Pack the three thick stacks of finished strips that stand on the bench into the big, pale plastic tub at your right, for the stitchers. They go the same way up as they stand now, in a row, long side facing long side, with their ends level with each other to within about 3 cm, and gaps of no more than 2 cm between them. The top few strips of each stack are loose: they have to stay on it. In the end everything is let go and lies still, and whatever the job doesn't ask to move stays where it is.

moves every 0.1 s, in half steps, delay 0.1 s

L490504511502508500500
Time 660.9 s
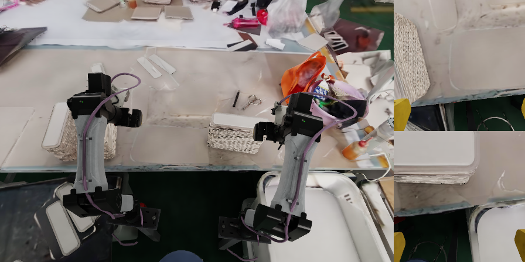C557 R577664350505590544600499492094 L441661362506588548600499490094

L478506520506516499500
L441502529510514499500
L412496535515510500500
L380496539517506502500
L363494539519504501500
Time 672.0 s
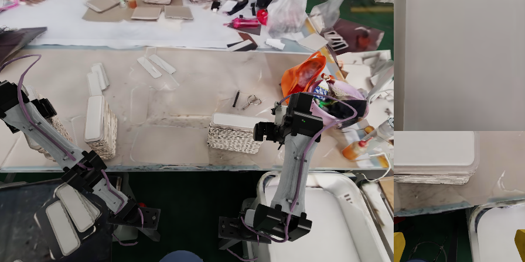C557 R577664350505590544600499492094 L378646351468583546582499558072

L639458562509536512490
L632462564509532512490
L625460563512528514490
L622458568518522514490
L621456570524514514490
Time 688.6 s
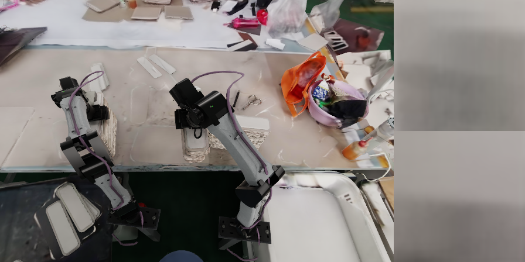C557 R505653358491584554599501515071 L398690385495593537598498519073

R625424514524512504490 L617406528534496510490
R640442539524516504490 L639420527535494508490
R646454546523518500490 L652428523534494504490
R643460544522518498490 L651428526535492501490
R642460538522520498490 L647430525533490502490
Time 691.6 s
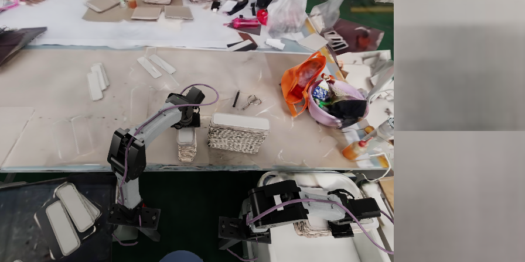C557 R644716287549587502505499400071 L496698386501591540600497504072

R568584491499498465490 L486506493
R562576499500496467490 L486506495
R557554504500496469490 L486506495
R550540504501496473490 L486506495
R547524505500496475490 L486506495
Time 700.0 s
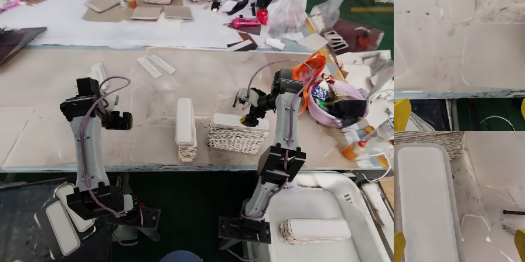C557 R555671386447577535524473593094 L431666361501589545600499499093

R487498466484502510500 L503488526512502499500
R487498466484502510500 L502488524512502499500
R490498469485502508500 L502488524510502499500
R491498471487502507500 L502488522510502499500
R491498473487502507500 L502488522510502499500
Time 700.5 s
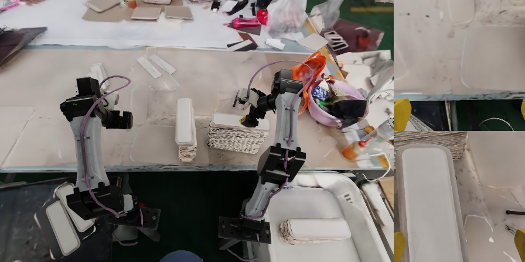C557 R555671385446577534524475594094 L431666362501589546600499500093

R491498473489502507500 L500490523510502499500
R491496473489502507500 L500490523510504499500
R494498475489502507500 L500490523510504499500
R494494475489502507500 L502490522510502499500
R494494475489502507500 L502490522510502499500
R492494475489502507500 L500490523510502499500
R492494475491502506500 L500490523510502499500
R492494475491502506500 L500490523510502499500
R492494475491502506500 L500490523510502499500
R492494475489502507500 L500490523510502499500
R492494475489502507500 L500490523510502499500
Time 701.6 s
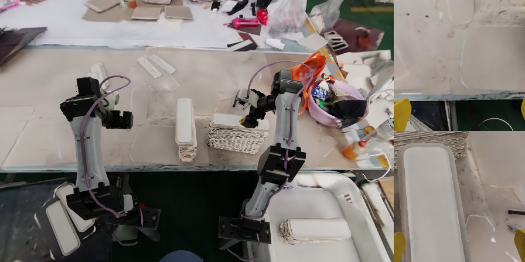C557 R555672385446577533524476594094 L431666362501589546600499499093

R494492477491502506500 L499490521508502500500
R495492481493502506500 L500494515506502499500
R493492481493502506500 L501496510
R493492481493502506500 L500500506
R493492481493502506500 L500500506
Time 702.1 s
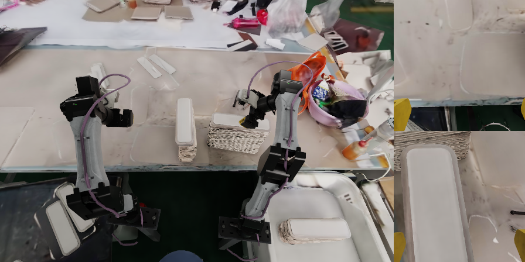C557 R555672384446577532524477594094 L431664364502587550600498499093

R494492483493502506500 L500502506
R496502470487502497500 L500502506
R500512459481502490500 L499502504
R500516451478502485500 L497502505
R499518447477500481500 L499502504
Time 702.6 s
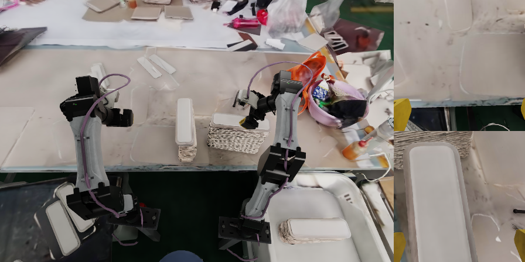C557 R555673383447579530524480595094 L431664364502587550600498498093

R495534458477494483500 L499502504
R498550468478490485500 L499502504
R502562477478490487500 L499502504
R505570486478488487500 L499502504
R504576493478488487500 L499502504
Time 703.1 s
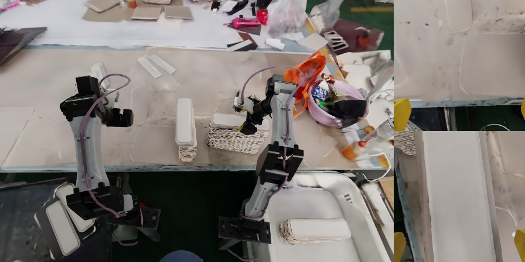C557 R554680379452586519519488598094 L431664364502587550600498498093

R503580497479488489500 L499502504
R502572493479490491500 L499502504
R502560491480492493500 L499502504
R501540489484494494500 L499502504
R498524486486496495500 L499502504
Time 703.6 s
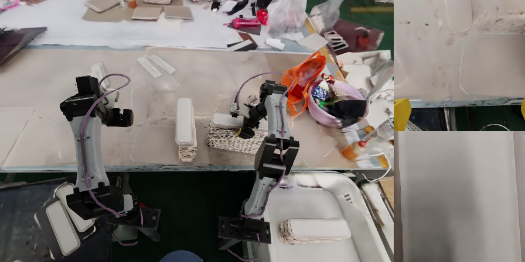C557 R554693380455589509513497599094 L431664364502587550600498498093

R500514492493498496500
R501510498497498497500
R501508498
R500508494495498497500
R501510489493498498500
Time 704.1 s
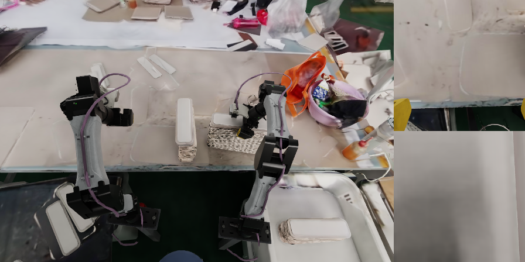C557 R554694381456589509513496599094 L431665365502587550600498498093

R501510489491498498500
R501510487491498498500
R501508487491500498500
R501508487491500498500
R501510487491498498500
R501508487491500498500
R501508487491500498500
R501510487491498498500
R501508487491498498500
R501508487491500498500
R501508487491500498460
R501508487491500498460
R499508490493500498460
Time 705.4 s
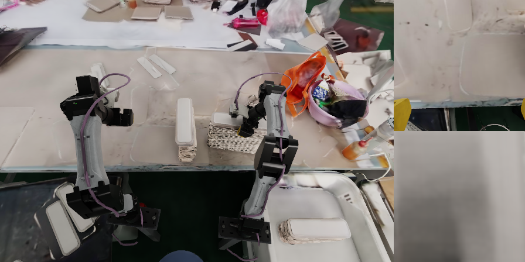C557 R554694381456589509513497599074 L431665365502587550600498498093

R500508494493498498460
R500508494493498498460
R500508494493500498460
R499472490494508501490
R500438485493516506490
R504418483498528507490
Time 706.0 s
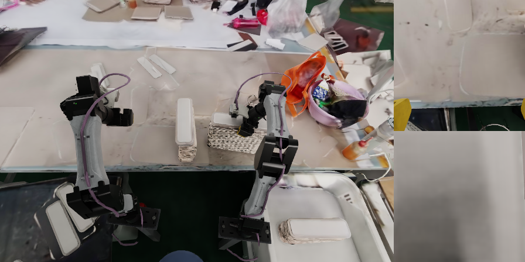C557 R554693381456590508513497599071 L431665365502587550600498498093

R507402478504538509490
R519406477511554510490
R531400478517566508490
R546400472520574507490
R557404473522576505490
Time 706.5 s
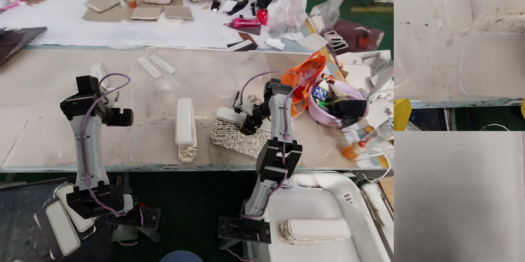C557 R559687379459590516538500592071 L431665365502587550600498498093

R582420465520578505490
R604432461519578503490
R632442450519580501490
R651448445520580497490
R657450435521580495490
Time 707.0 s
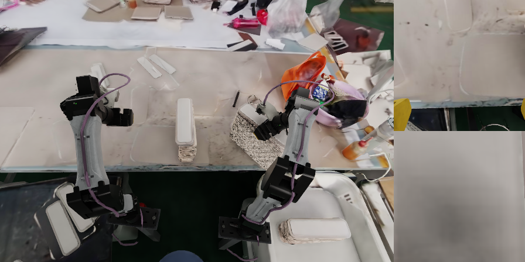C557 R579682368472590534578501563071 L431665365502587550600498498093

R655450430521580493490
R645448420520580491490
R638446411520580489490
R629446399521580486490
R623446390519580487490
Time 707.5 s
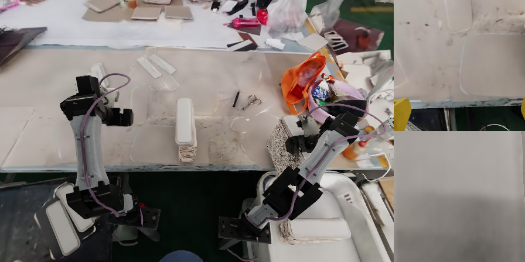C557 R611682349495590543599500512071 L431665365502587550600498498093

R615446382518580483490
R610446379516580482490
R599446372515580480490
R591446363515580478490
R583446355513580476490
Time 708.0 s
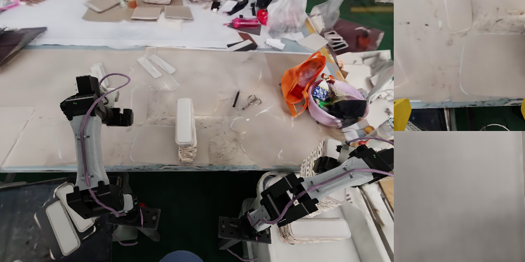C557 R632681322518590539591500458071 L431665365502587550600498498093

R575444349510582473490
R564444346507580471490
R557446341505580470490
R543448334503580470490
R535448330500580469490
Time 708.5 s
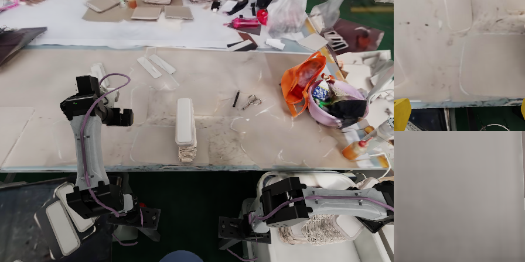C557 R643682288536590523555500416071 L431665365502587550600498498093

R534456341498574469490
R537464354496566470490
R542468390493550463490
R545474418489538457490
R550506462489522457490
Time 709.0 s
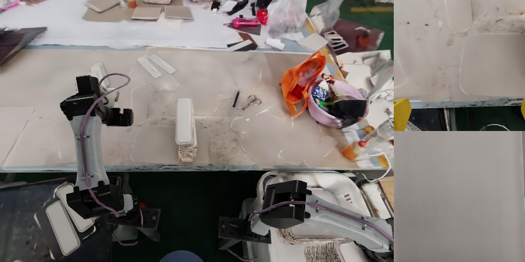C557 R644686260544590504513498401071 L431665365502587550600498498093

R553524491489514455490
R556532509489508455490
R562530515489506455490
R566534516489504457490
R569538513490504459490
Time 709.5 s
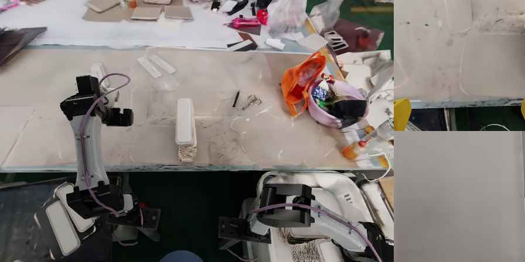C557 R642710263542591503508499400071 L431665365502587550600498498093

R567534504490504461490
R565532498493502465490
R559520495494500468490
R555508496495500470490
R553496497495498472490
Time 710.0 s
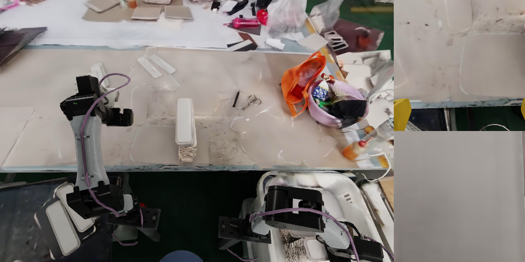C557 R642728266543590501506498400071 L431665365502587550600498498093

R551492497496498474490
R533496500498498484490
R515502502500498492490
R506504507501498498490
R498508509502498500490
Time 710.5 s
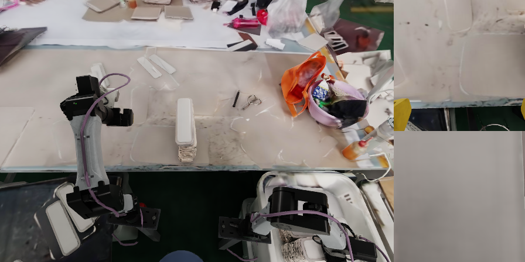C557 R642733266543590500506497400071 L431665365502587550600498498093

R500508508
R500506508
R500506508
R500506508
R500506508
R500506508
R500504508
R500504508
R500504506
R500504506
R500504506
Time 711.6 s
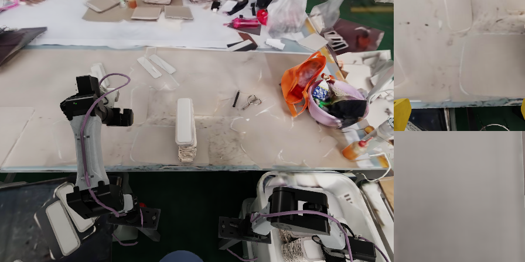C557 R642733266544590500506497400071 L431665365502587550600498498093

R500504506
R500504506
R500502502
R500500500
R500500500504498501517
R500500500504498501517
R500500500504498499515
R501496496
R500496494
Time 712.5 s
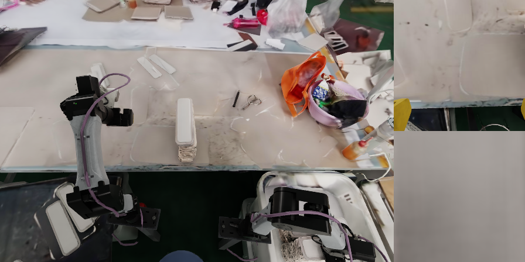C557 R642734267543590503507500400086 L431665365502587550600498498093

R500496492
R481472497501500510500
R461450502503500520500
R463412501502500518500
R473382499501500510500
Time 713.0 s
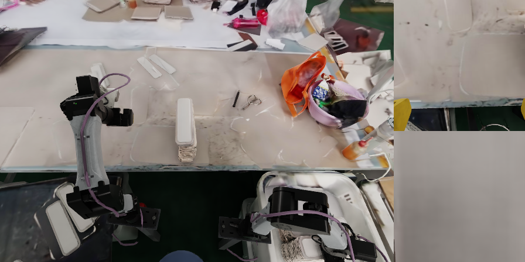C557 R639732268538592505508502400087 L431665365502587550600498498093

R483362504499502504500
R486354512499502502500
R489376546498496499500
R488398582495488495500
R478424623495478495507
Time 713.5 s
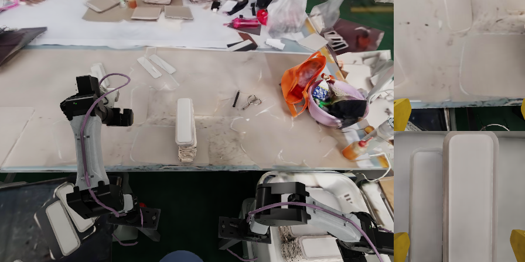C557 R641707273542591506512501401087 L431665365502587550600498498093

R474430643495474495507
R470426650496472491505
R465422647497472488500
R453424642499472488500
R446426637499474488500
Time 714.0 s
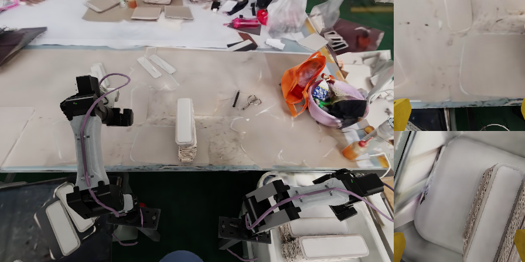C557 R635697308540590519542500409094 L431665365502587550600498498093

R436430636499474490500
R429434634499474490500
R421436627501474489500
R413440621501474489500
R403440613501476489500
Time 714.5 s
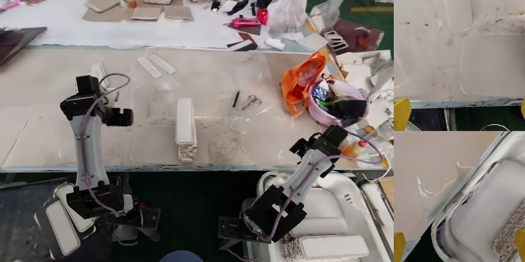C557 R617686342536587533568499427094 L431665365502587550600498498093

R396436611503476489500
R388440605505476488500
R382444598507478488500
R373452586507478488500
R368456581508478490500
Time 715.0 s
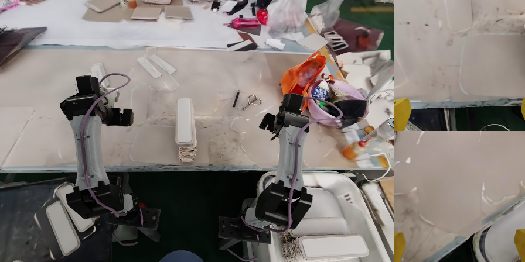C557 R589678368527585545587499451094 L431665365502587550600498498093

R361464570508478490500
R358468565508480492500
R352476552508480492500
R350478544508482492500
R351482530509482494500
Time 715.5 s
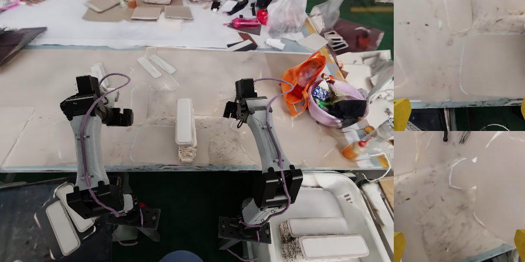C557 R552676383515584553597498476094 L431665365502587550600498498093

R351482521509484494500
R354486508507484494500
R354486502507484494500
R361488498507484494500
R369488496507484494500
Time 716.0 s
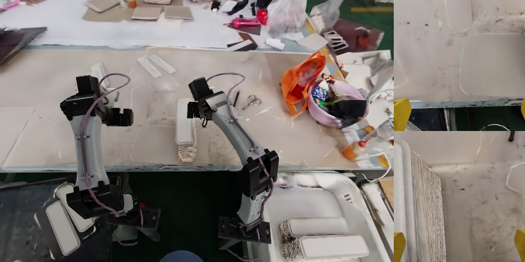C557 R514677386503583555600497499094 L431665365502587550600498498093

R403486500507490494500
R433484505507496496500
R479482507507504496500
R507480511509508496500
R516476514510508498500
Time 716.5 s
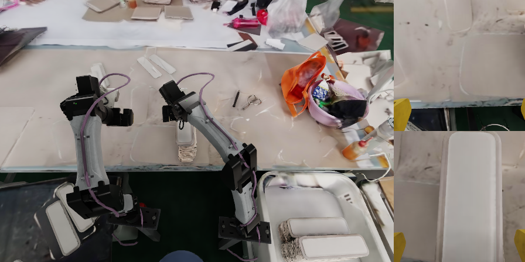C557 R492679384495583555599498511094 L431665365502587550600498498093

R515474519513506501500
R515474519511506501500
R513474517511506501500
R514476515511506501500
R516476513511506501500
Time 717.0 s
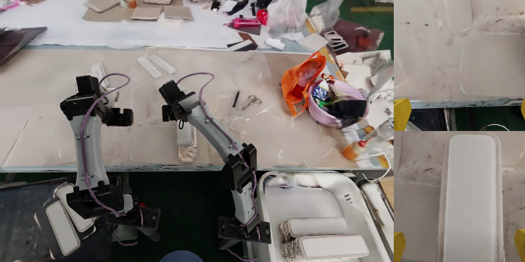C557 R492678385495583556599498511094 L431665365502587550600498498093

R516476513510506499500
R518476512508506500500
R518474512508506500500
R517474510508506500500
R517474510508506500500
R518474512508506500500
R517474510508506500500
R517474510508506500500
R518474512508506500500
R527482508496512499500
R534490506483516498500
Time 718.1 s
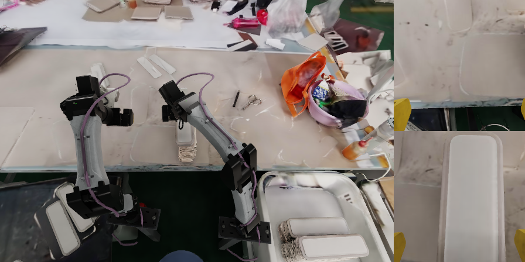C557 R491679385495583556599499511094 L431665365502587550600498498093

R535498518481518499500
R536516526481518499500
R528534522488514501500
R517540518497510505500
R514550513499508502500
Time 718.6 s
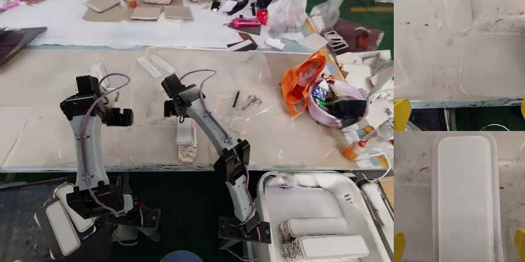C557 R493682389497588548600500506094 L431665365502587550600498498093

R512546514501506504500
R515524517503506505500
R516538513499506502500
R513518511500506502500
R515500511504506501500
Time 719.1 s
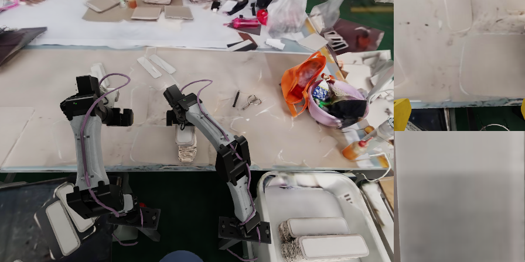C557 R494697387499591541600499505094 L431665365502587550600498498093

R508498506502504500500
R502508500500500498500
R502504501
R507504502
R507500504
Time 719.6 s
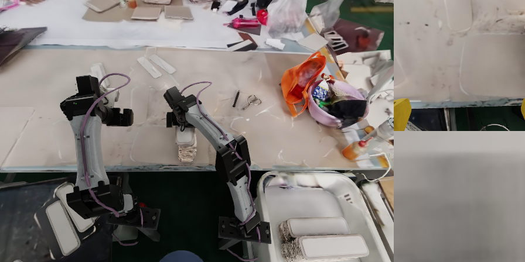C557 R494699387499592540600499506094 L431665365502587550600498498093

R508498506
R506496507
R506494507
R508494506
R508494508
R508494508
R508494508
R508494508
R508494508
R508494508
R506494507503502497460
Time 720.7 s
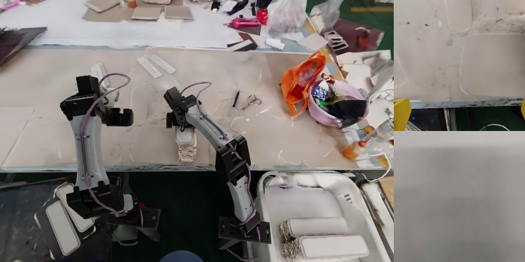C557 R494700387498592539600499506094 L431665365502587550600498498093

R505494505503502497460
R499496504502500500460
R499496504502500501460
R499496504502500501460
R499496504502500501460
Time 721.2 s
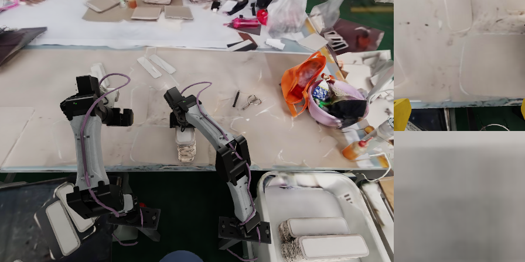C557 R495700387500592539600498505071 L431665365502587550600498498093

R507452502506502500490
R513408501511504501490
R529368509519510503490
R544336518529516507490
R572342525536524513490
R603360532539532515490
